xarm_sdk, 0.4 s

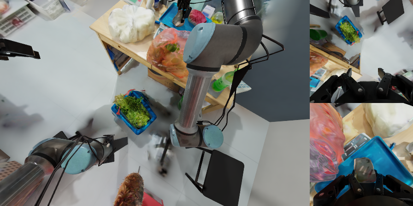R 799 -322 150, 0 0 -100, 98 19 0, 63. L 370 378 346, 48 0 -88, 2 100 1, 88. Camera 70 1 650, 26 -10 -96, -15 -99 6
right.set_servo_cartesian([798.7, -321.8, 149.7, 180.0, -0.2, 101.0])
right.set_gripper_position(613)
left.set_servo_cartesian([369.9, 378.4, 346.2, 179.1, 28.8, 178.3])
left.set_gripper_position(850)

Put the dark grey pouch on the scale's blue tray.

right.set_servo_cartesian([797.8, -319.9, 145.5, 179.9, -0.1, 101.0])
right.set_gripper_position(850)
